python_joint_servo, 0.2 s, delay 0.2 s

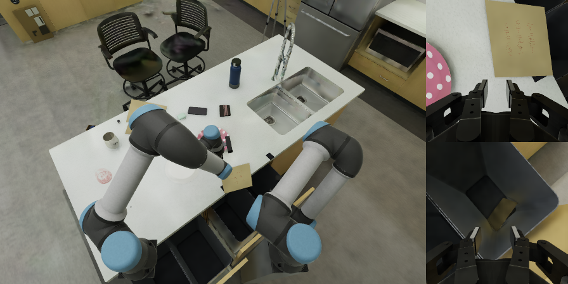R joints -223 -8 133 -227 -81 -37, 368 -408 -11, 26 -2 -97, -8 -100 0, 40. L joints -225 -40 105 -163 -97 40, 519 -65 162, 2 -19 -98, -100 -9 0, 26. Camera -127 4 1338, 55 -2 -84, -4 -100 0
right.servo_j([-3.894, -0.144, 2.326, -3.962, -1.409, -0.651])
right.gripper.move(0.040)
left.servo_j([-3.919, -0.706, 1.835, -2.849, -1.693, 0.690])
left.gripper.move(0.026)

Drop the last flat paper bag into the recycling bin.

right.servo_j([-3.893, -0.397, 2.494, -3.876, -1.409, -0.651])
